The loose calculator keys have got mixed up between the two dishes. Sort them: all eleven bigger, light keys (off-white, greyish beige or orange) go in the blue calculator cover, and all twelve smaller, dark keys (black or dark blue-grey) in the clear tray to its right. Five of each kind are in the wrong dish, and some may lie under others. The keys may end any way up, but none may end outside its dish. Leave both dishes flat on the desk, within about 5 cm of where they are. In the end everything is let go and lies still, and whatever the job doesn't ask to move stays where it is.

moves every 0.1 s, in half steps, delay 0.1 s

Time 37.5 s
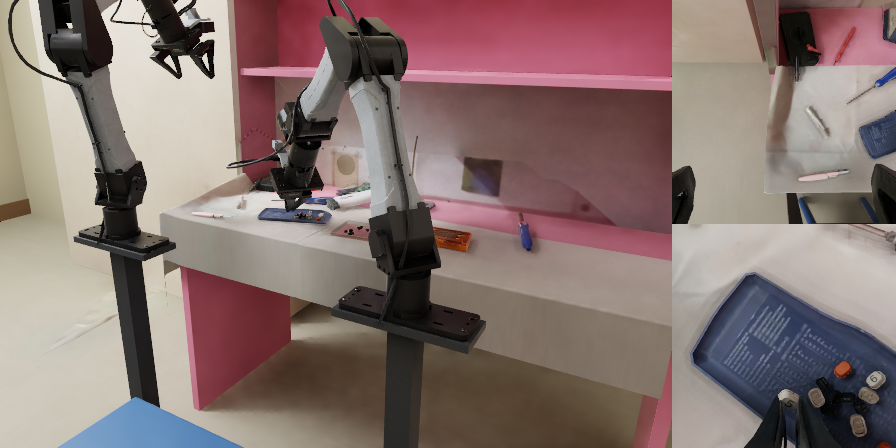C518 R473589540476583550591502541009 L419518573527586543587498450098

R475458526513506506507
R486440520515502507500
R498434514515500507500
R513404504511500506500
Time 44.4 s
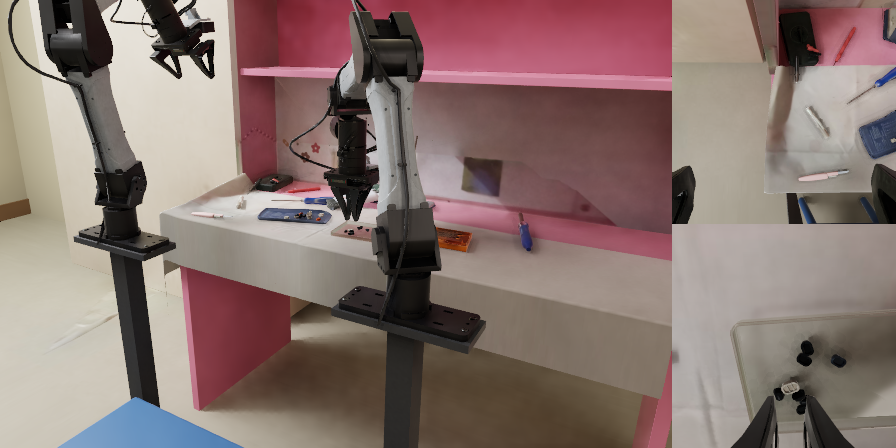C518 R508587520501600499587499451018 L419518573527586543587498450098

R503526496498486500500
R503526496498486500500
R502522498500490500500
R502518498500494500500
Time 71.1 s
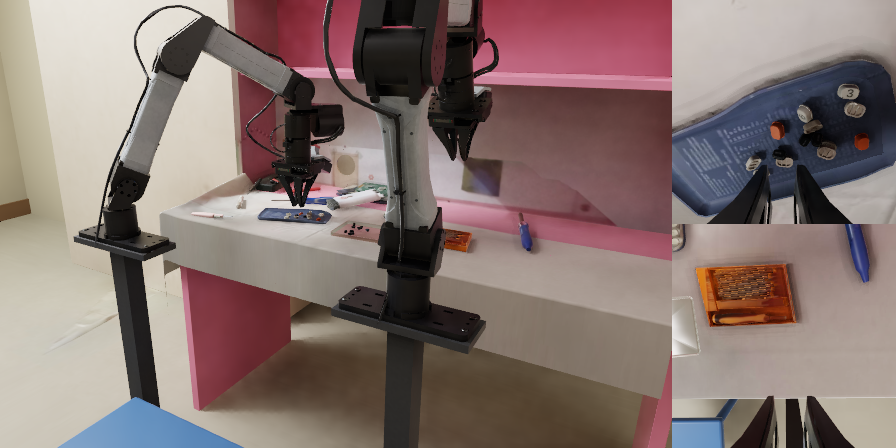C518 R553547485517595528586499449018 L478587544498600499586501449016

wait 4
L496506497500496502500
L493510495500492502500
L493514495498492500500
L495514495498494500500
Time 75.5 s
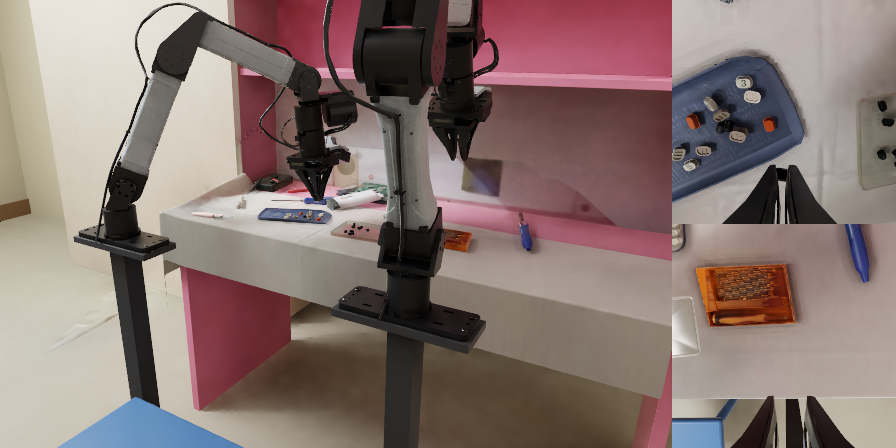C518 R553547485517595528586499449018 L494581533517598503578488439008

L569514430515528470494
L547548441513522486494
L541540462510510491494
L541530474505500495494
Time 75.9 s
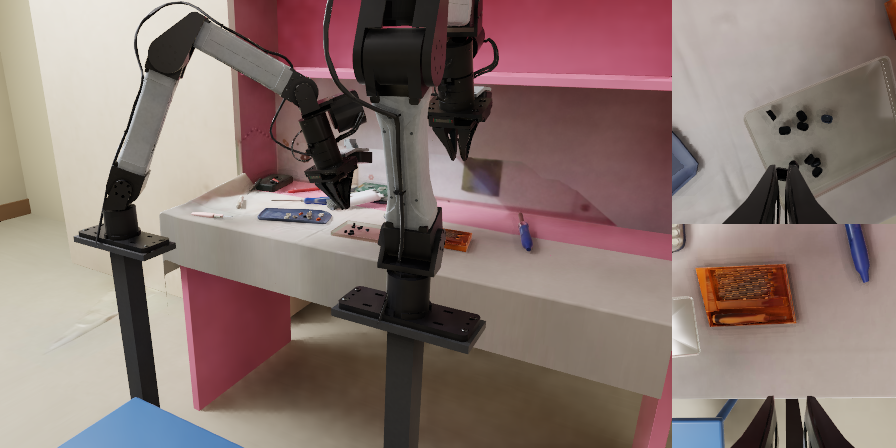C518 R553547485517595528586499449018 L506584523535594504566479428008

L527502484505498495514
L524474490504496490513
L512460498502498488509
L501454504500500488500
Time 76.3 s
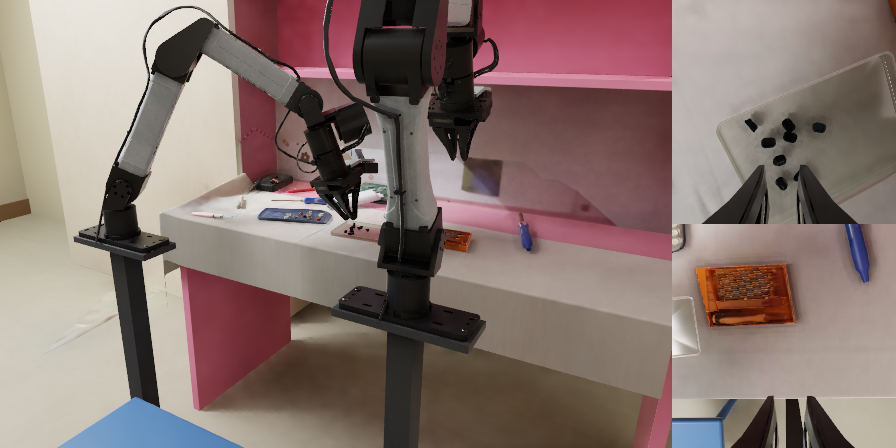C518 R553547485517595528586499449018 L507587522534594505566480428019

L489426514502502490500
L480400521501504492500
L452404545505512509500
L439414561507522517500
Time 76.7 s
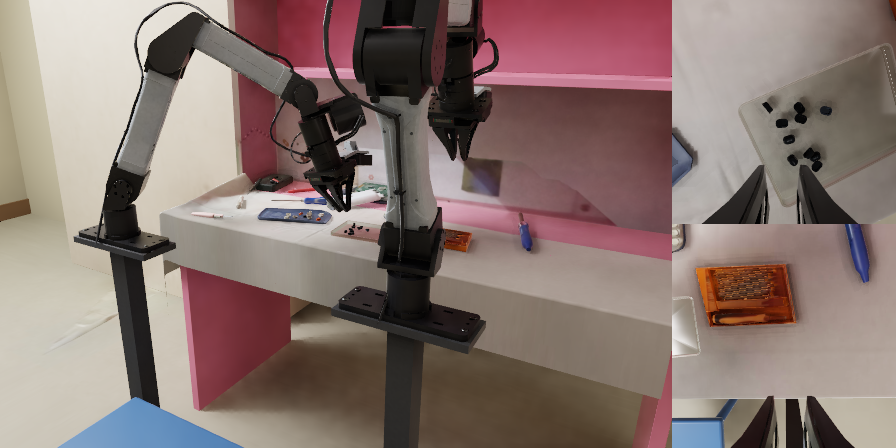C518 R553547485517595528586499449018 L501580524529596504567483427019

L431446573511530530492
L426472577512534538492
L437482571511534532500
L446494568509532528500
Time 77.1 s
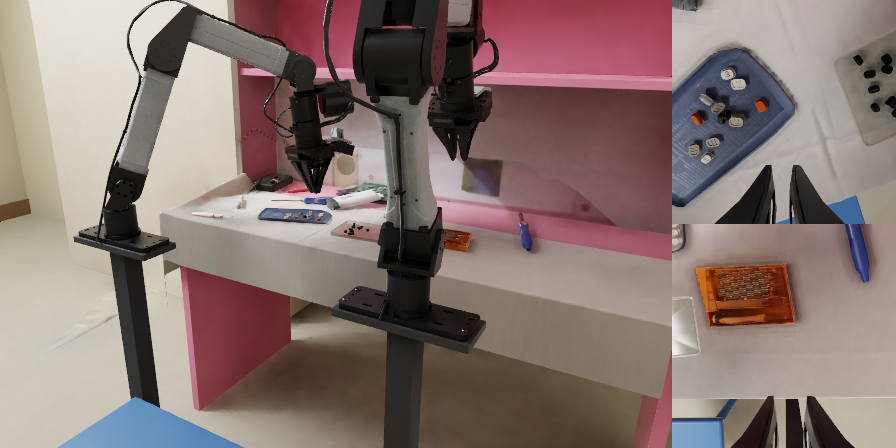C518 R553547485517595528586499449018 L486576535507600503559498420012

L459518552507524521500
L473538542504518513500
L488546522499514506500
L495554507493510505500
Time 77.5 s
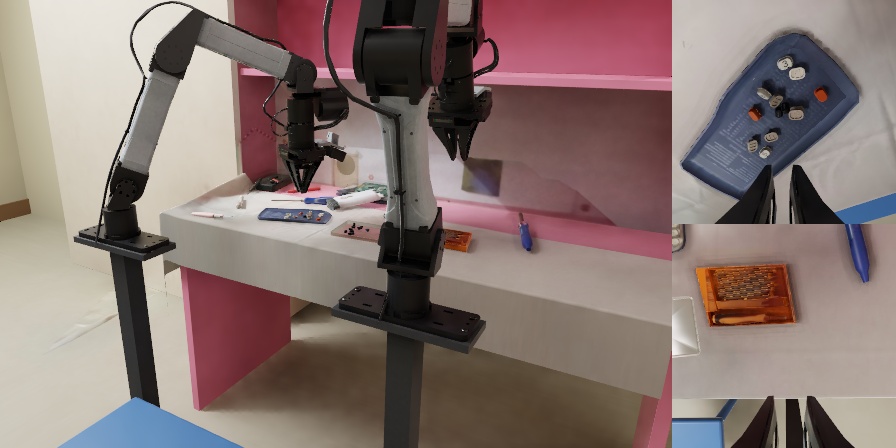C518 R553547485517595528586499449018 L480580542499600503552503414012

L500544500493508503500
L500536498493506503500
L500524498496504501500
L500518500
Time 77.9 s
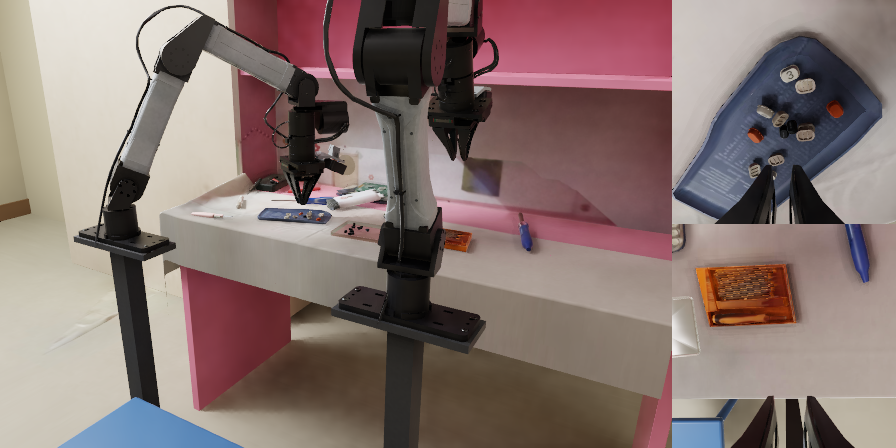C518 R553547485517595528586499449018 L481586543499600501549501413012

L498512500
L496510499
L496508499
L496508499
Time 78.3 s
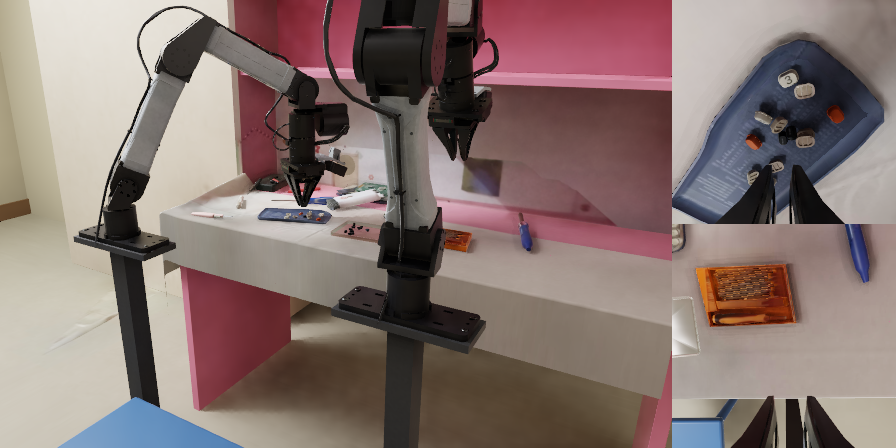C518 R553547485517595528586499449018 L481587543499600501548501412012

L498506500
L498506500
L498506500
L498506500
L498504500
L498504500
L498504500
L498504500
L498504500
L498504498
L498504498
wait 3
L500510500
L498520498498498502500
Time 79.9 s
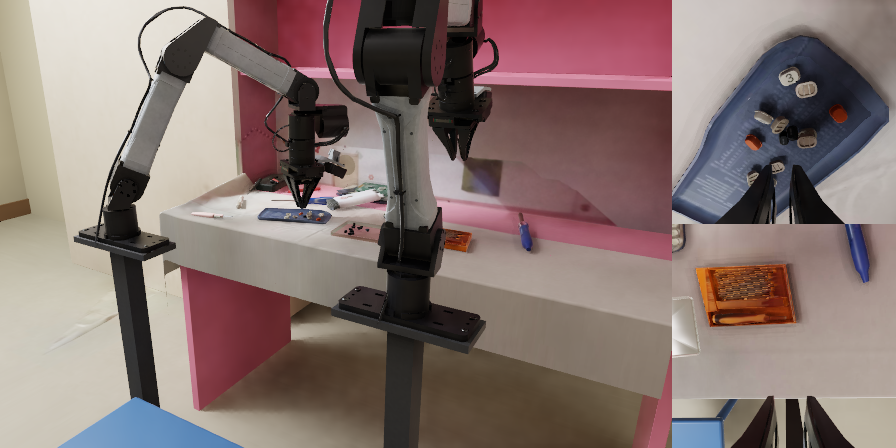C518 R553547485517595528586499449018 L481587543498600500548501412012

L498528498
L498530498
L498524500
L498520500
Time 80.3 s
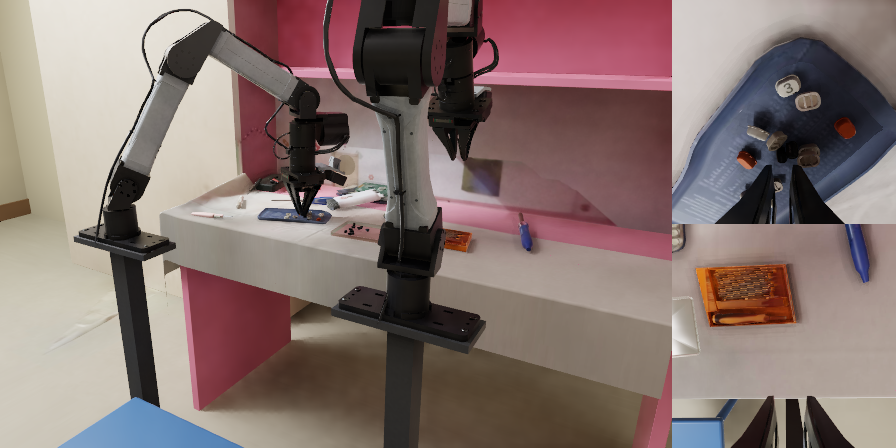C518 R553547485517595528586499449018 L480592542498600499548501412012

L498514500
L498514500
L496510499500498502489
L496510499500498502489
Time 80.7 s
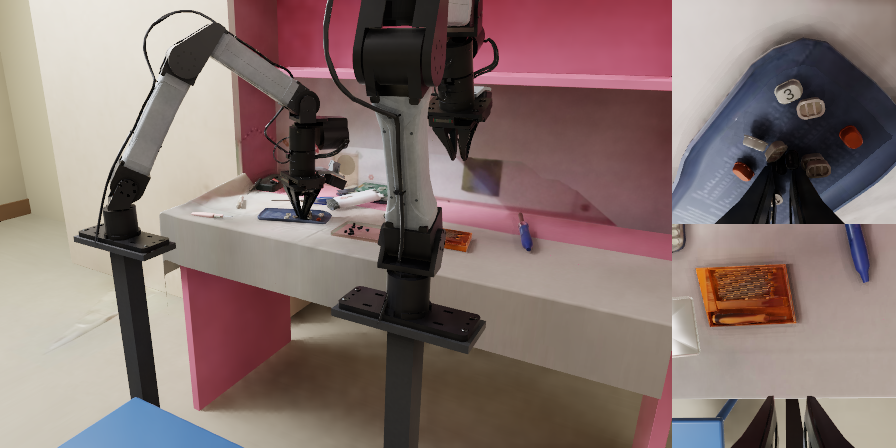C518 R553547485517595528586499449018 L481593543498600499548500412005

L494510499
L494510499
L498498500500500500500
L502486502503500496497
L506468503504500490497
L510450504506498487497
L514414500510498488497
L521380497514498488497
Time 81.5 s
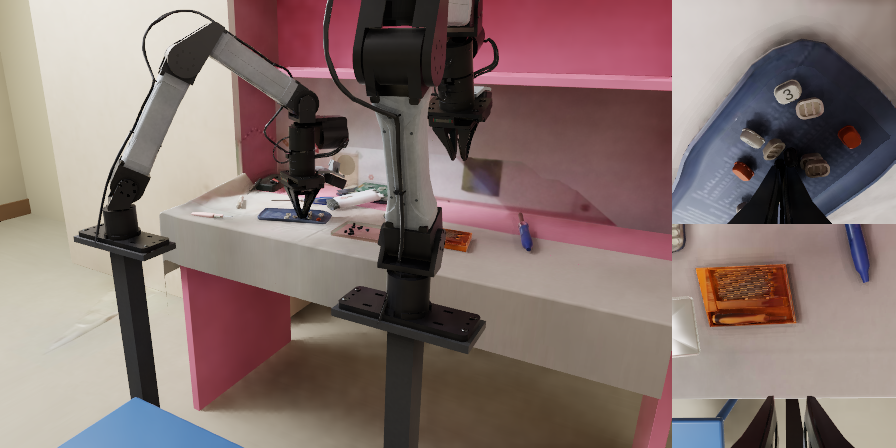C518 R553547485517595528586499449018 L480592542498600499548500412005

L527366498514496488497
L534370502515498484497
L527392498513498486497
L518410499510498488497
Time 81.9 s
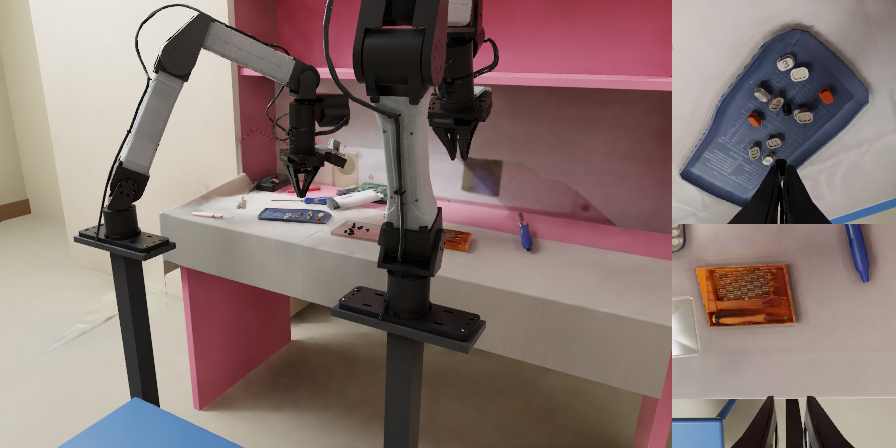C518 R553547485517595528586499449018 L481578542497600501549502413005

L514466502503500492497
L511514506497502495497
L509520506
L504520503
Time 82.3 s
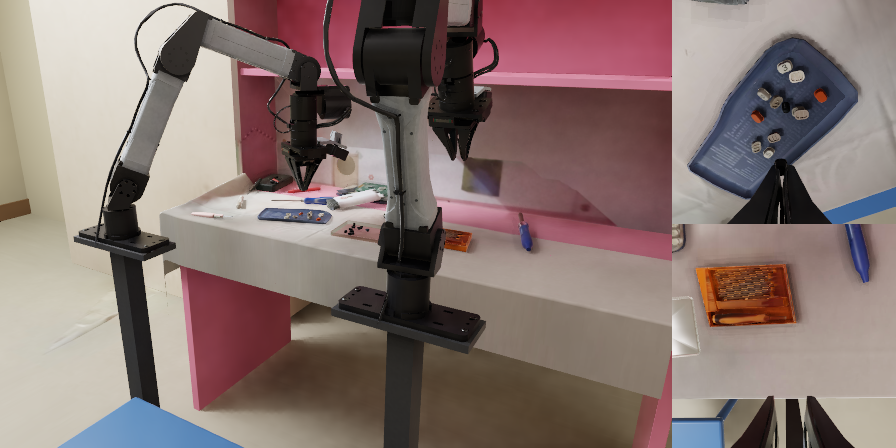C518 R553547485517595528586499449018 L482578542498600501549501413005

L500508500
L504498501
L504494501
L502494500
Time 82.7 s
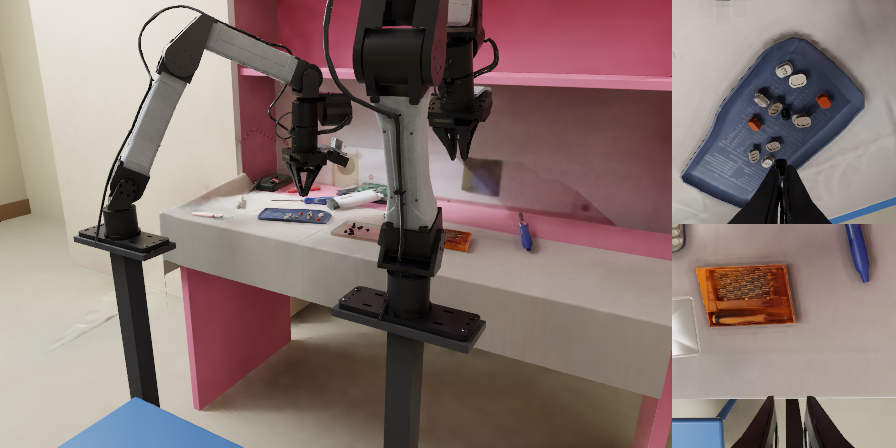C518 R553547485517595528586499449018 L482580542497600499549501413005

L504494501
L502494500
L502492500
L502492500
L504492501
L504492501
L504492501
L504492501
L504492501
L524478480504512489497
L542464458506522479497
L568468434510546465497
L582470412511566457497
L582476408522580455497
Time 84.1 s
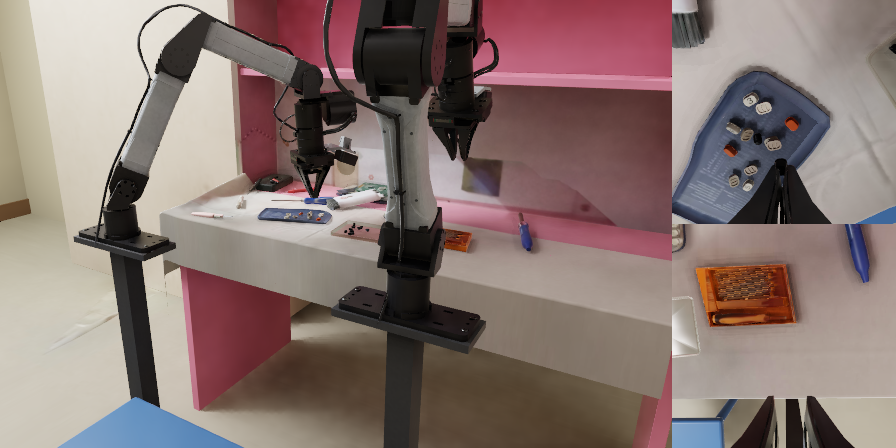C518 R553547485517595528586499449018 L492580536513599503533499406005

L577484416530584456497
L559520425530574469497
L545550437525562482497
L526552456517536493497
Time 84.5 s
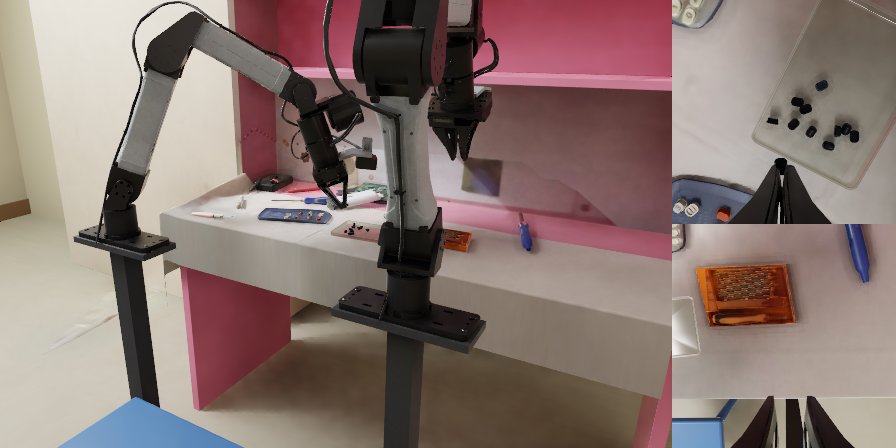C518 R553547485517595528586499449018 L506584523537593505495507400005

L516550468510516500497
L505522481506506501516
L506492487507502497516
L509462497504502490511
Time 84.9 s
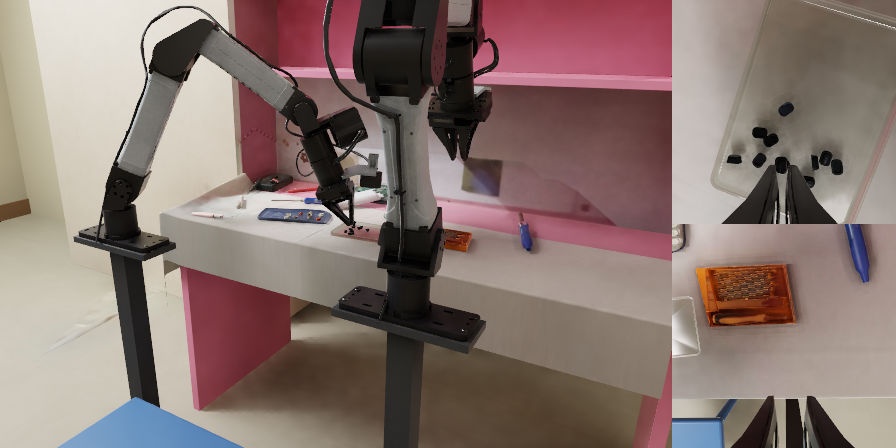C518 R553547485517595528586499449018 L507590521538592505489510401019

L512440502503504484500
L502412514504512489500
L490384525508518491500
L468404547514540511500
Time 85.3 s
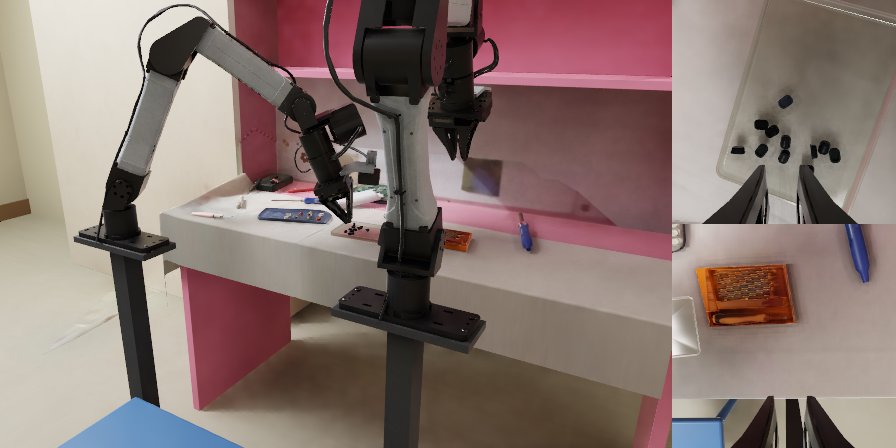C518 R553547485517595528586499449018 L504586522535594504484510402019

L455430561520562526500
L442450569525582535500
L441458573526594539500
L446472570520594536500
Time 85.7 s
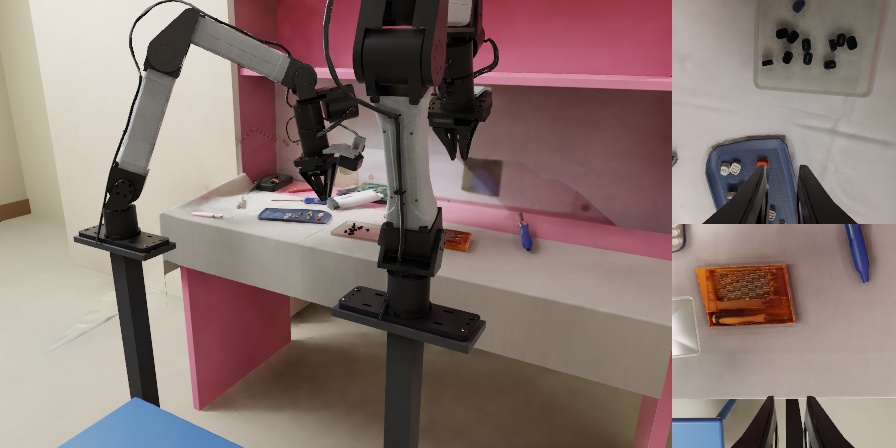C518 R553547485517594528586499449018 L491577532513599502452508412019

L450480571515590533500
L462510558508570524500
L476534547506552515500
L492544523499534508500
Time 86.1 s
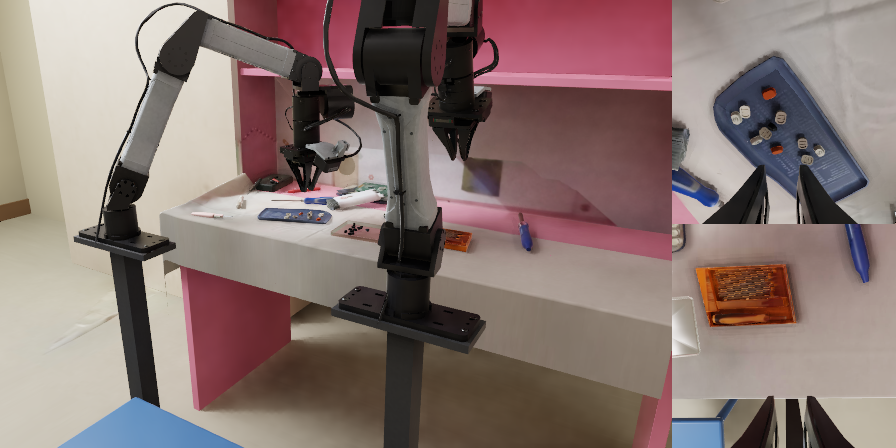C518 R553547485517594528586499449018 L483578542499600503424501435019

L499548506493520503500
L502542500494512501500
L500534498494508501500
L500522498494504501500
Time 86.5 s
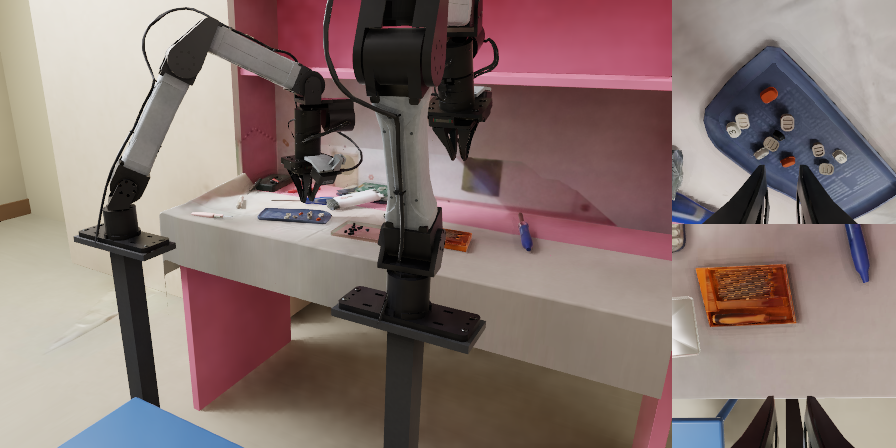C518 R553547485517594528586499449018 L484585543498600502419500442019

L498516498
L499510496
L499508496
L499506496
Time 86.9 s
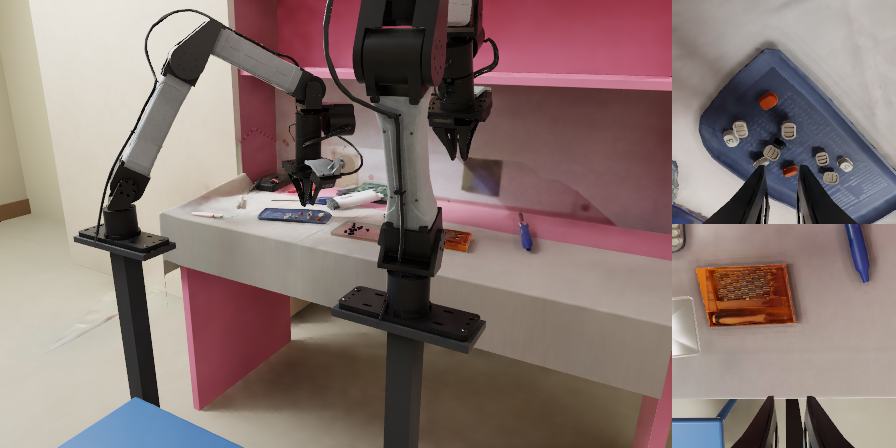C518 R553547485517594528586499449018 L484586544498600501418499442019

L499506496
L499506496
L499506496
L499506496
L499504496
L498504498
hold
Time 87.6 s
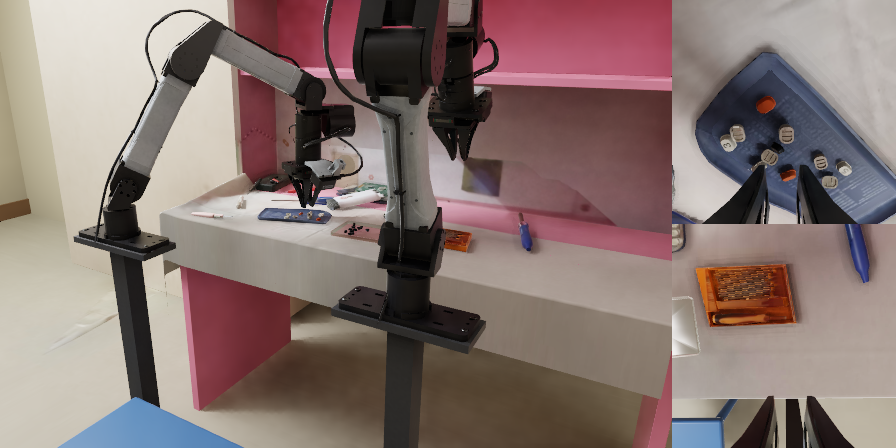C518 R553547485517594528586499449018 L484587543498600500418498442019

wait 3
L500504500500528500500
L502508502500554500500
L502512502500562500500
L502514502500560502500
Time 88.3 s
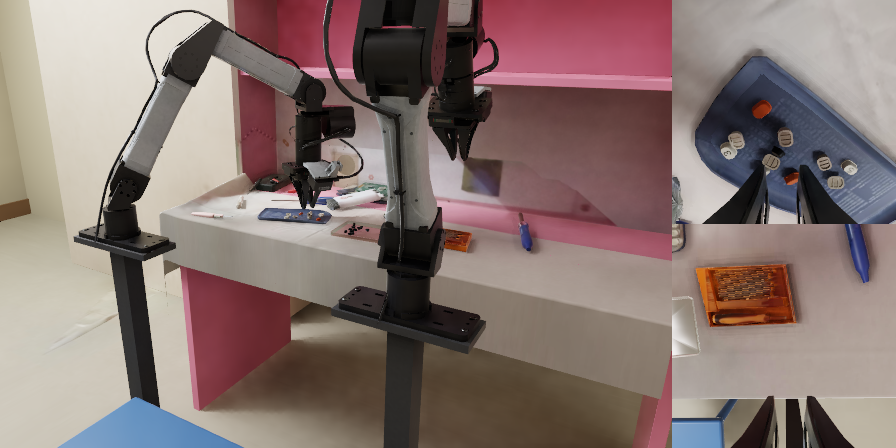C518 R553547485517594528586499449018 L484588543498600500409498458019

L500516502500540502500
L502516502500524500500
L502512502500512498500
L500510500500506500500
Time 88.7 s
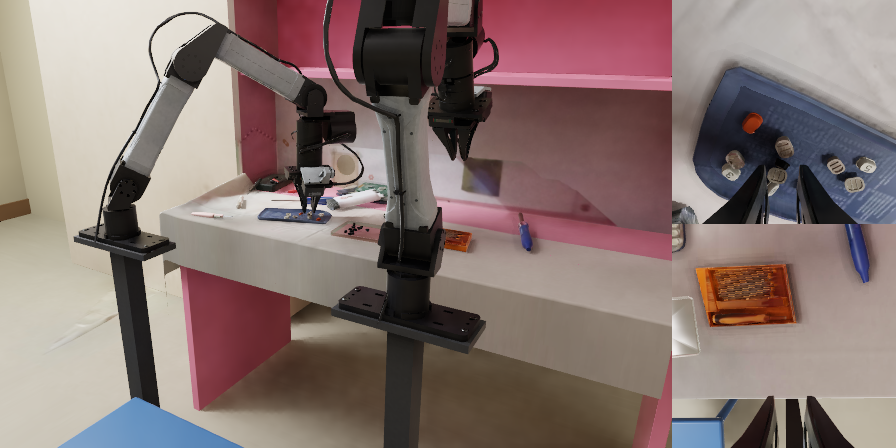C518 R553547485517594528586499449018 L484591543498600500404498473019

L498508500
L498508500
L498506500500500502481
L498504500500500502481
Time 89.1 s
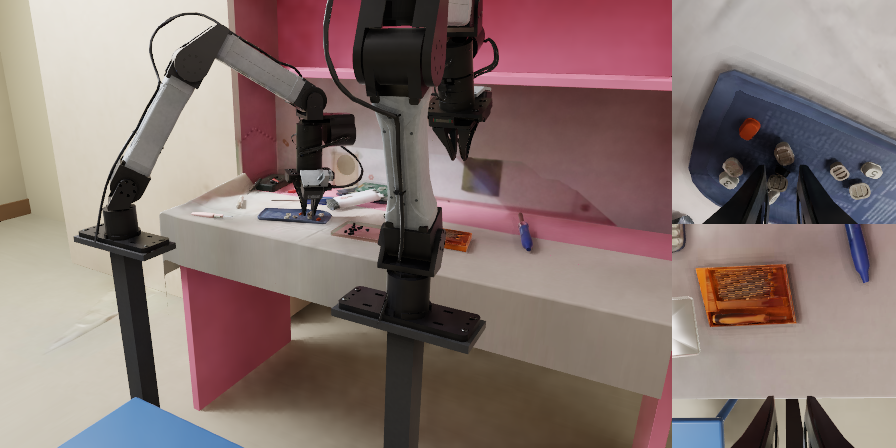C518 R553547485517594528586499449018 L484592543498600500403498474005

hold
L500506500
L502496500500500498500
L506484503501500496500
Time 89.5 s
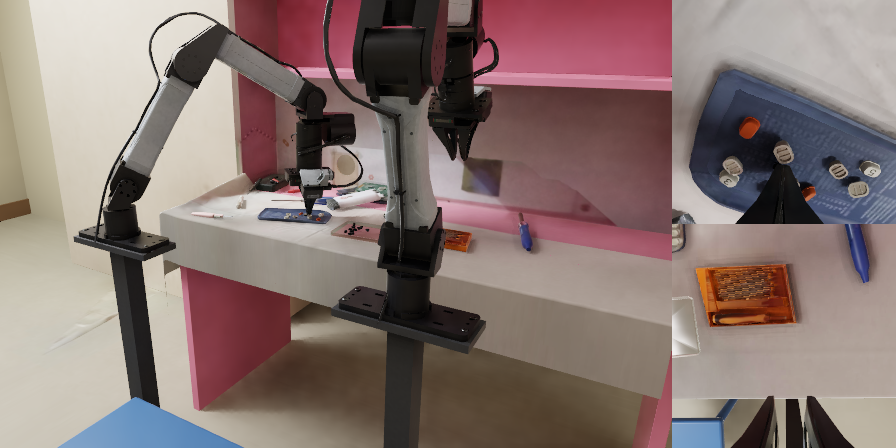C518 R553547485517594528586499449018 L484591543499600500403499474000

L508466503504500490500
L513448504507500485500
L508406514510500488500
L503364521514500492500
L508358524514498490500
L516372527515498484500
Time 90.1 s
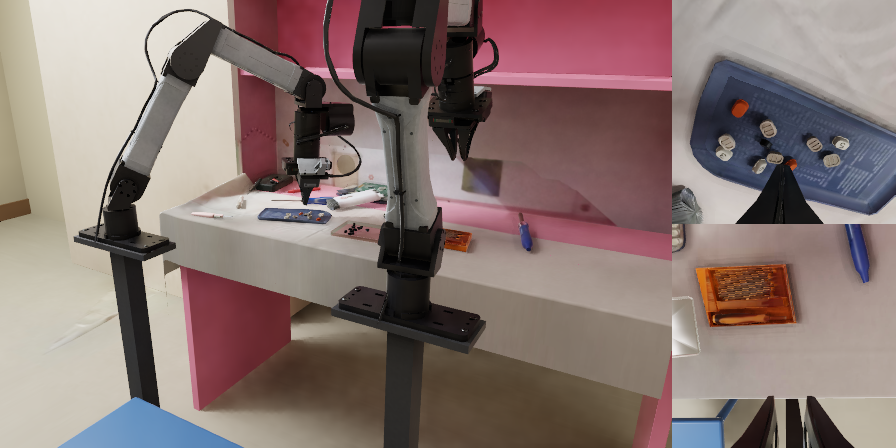C518 R553547485517594528586499449018 L483580544497600501403497474000

L509450516505500493500
L507516507496500499500
L508528503
L504528501
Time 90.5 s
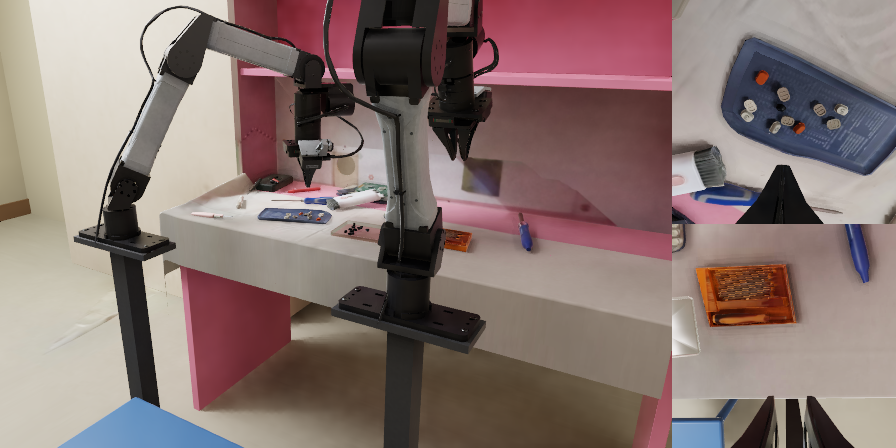C518 R553547485517594528586499449018 L484578546499600501403499474000

L500512498
hold
hold
hold
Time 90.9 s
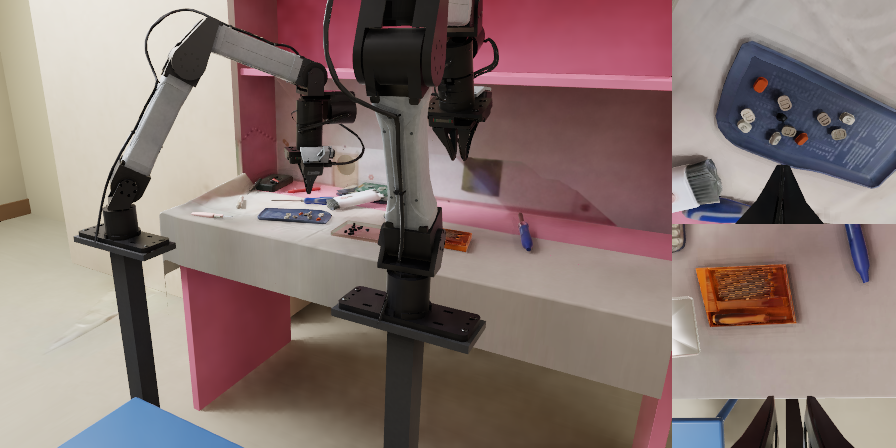C518 R553547485517594528586499449018 L484580545498600499403498474000

L503502492504466499514
L506506487508432499510
L503506484508404501506
L503502484510388500500
L505504483508384499500
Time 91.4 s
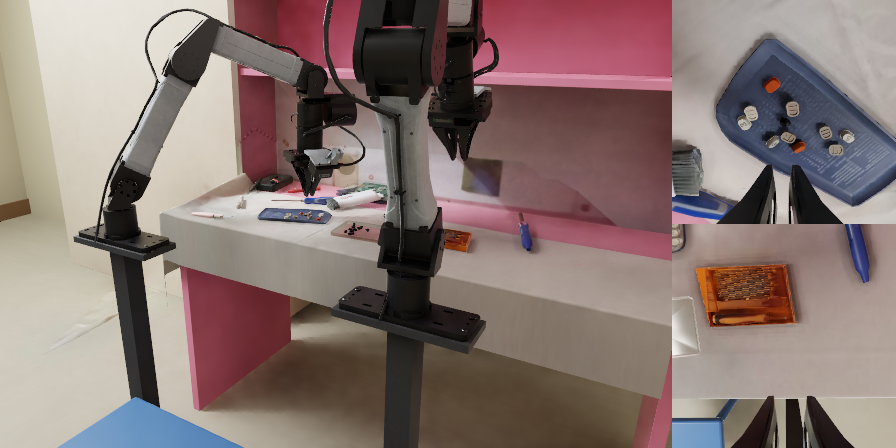C518 R553547485517594528586499449018 L485581545498600501419499441011

L505506483508380499500
L505512493504414499500
L504522501498448498500
L502528502496474499500
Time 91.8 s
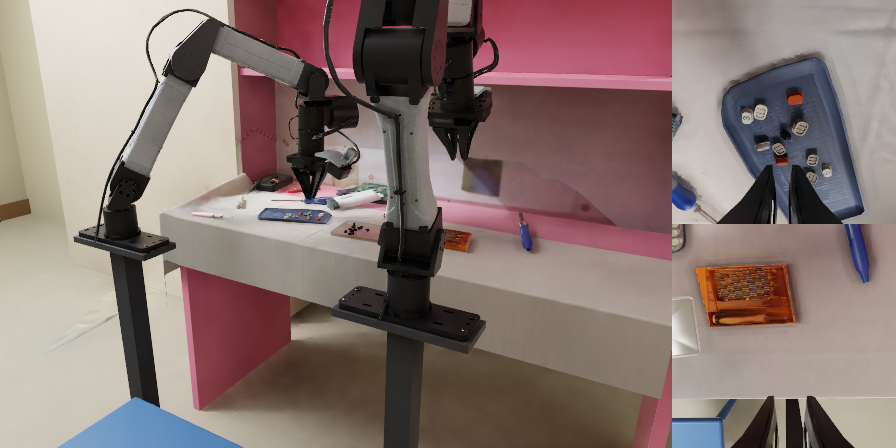C518 R553547485517594528586499449018 L486583544498600502453501412011

L500528500496488501500
L500520502498492502500
L500514502
L500506500
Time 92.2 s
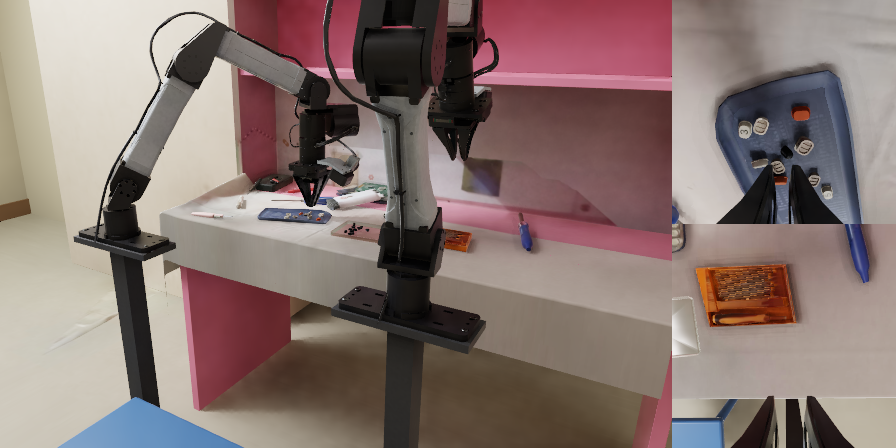C518 R553547485517594528586499449018 L486587544498600500456499410011

hold
hold
hold
L498506502500476500500
L498510502500456500500
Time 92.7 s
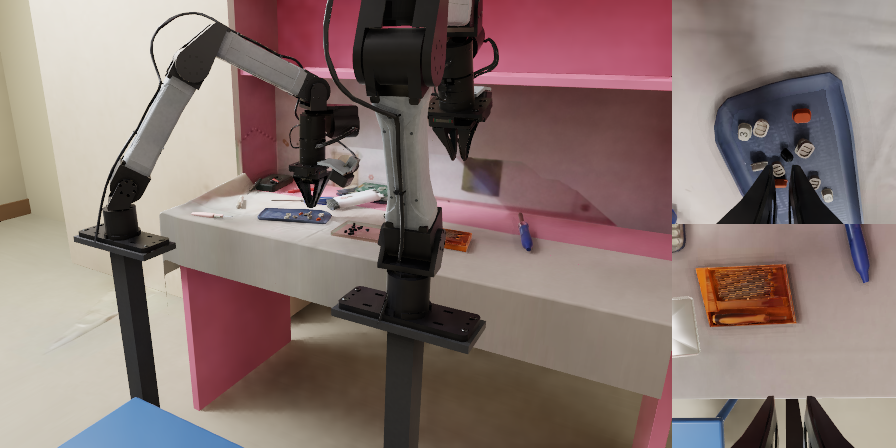C518 R553547485517594528586499449018 L486587544498600500458499409011

L498516502500452500500
L498518502500456500500
L496522499500470502500
L496522499500482502500
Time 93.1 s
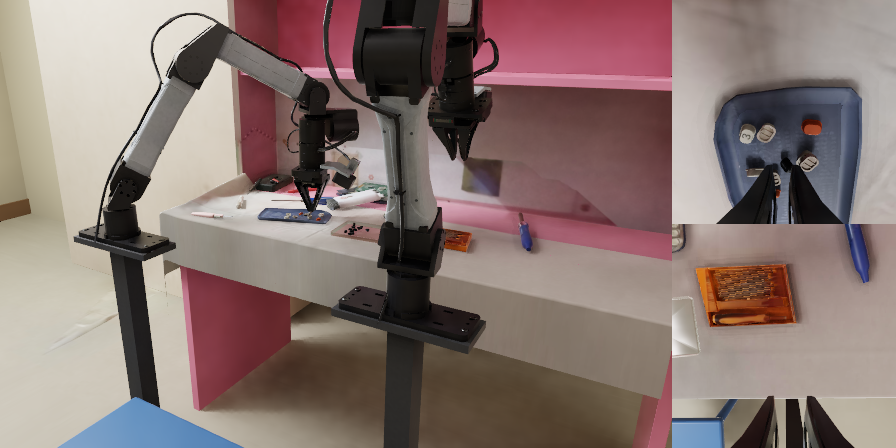C518 R553547485517594528586499449018 L486590544498600500478499403011

L498520500500490500500
L498518500
L496516499
L496514499499498504500
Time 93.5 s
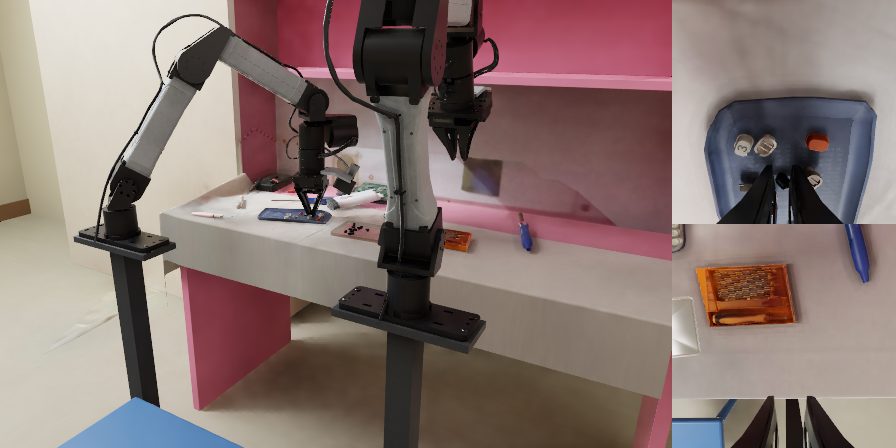C518 R553547485517594528586499449018 L486593544499600500481500402011

L496510499499502504489
L498508502499506504489
L498508500499506504494
L498508500499504504494
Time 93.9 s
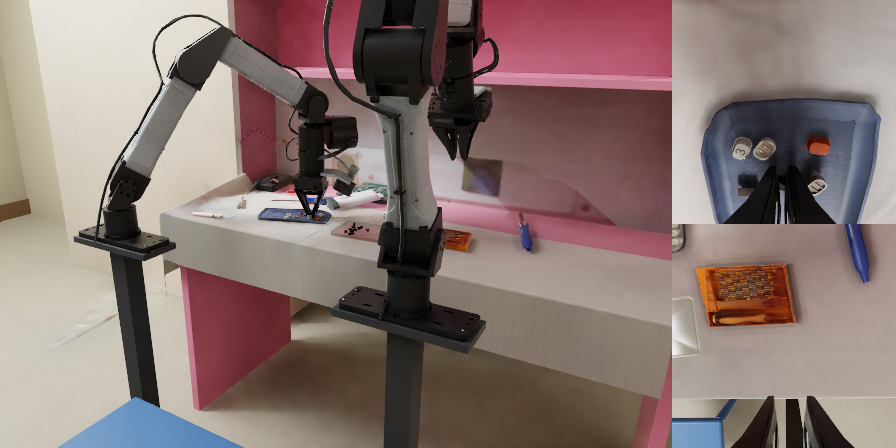C518 R553547485517594528586499449017 L486593544499600500481500402007

L500496502500504500494
L504484503503504496494
L508466503504504490494
L511446506506504487494
L506412511510502488494
L499378516514502490494
L499368518514498490494
